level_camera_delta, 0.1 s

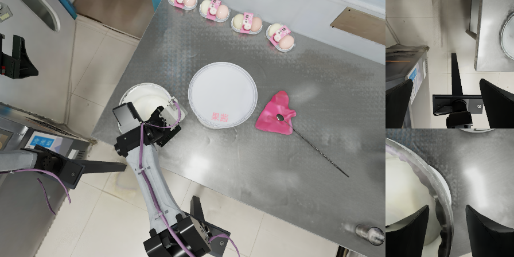R -94 705 141, 44 77 47, 65 9 -76, 48. L -478 517 279, 17 88 44, 92 1 -39, 87. Camera 824, 0 98 19, 100 0 0

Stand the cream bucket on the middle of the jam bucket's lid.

R503508497497499500501 L500500500500500500501
